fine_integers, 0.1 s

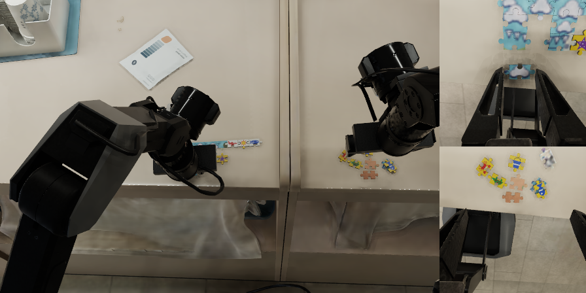R 399 -178 88, 20 3 -98, 13 -99 0, 91. L 380 141 21, 19 2 -98, 10 -99 0, 27. Camera 18 -7 862, 44 11 -89, 7 -99 -8
39939,-17761,8830,-31050,-1950,-3150,9140,38050,14132,2068,-31129,-1593,-2964,2684

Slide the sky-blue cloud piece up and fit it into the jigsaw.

39943,-17761,8832,-31049,-1956,-3165,9140,38140,14155,2376,-31221,-1599,-3124,2210
